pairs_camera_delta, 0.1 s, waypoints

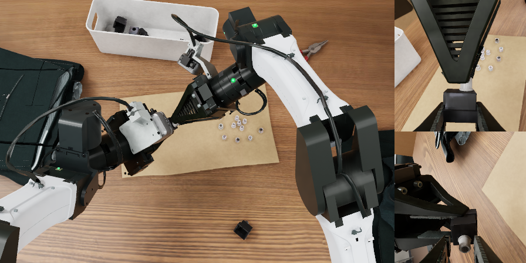R -30 -24 855, -79 50 35, 41 0 91, 22. L -63 -5 865, 71 -31 63, 49 86 -12, 25. Camera 910, -2 -42 -91

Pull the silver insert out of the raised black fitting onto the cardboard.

R: position x=+1 y=+3 z=+1 rotation rx=-1.2 ry=+0.1 rz=-0.1 grip=+1 | L: position x=+0 y=+0 z=+0 rotation rx=-0.4 ry=-0.4 rz=+0.2 grip=-25
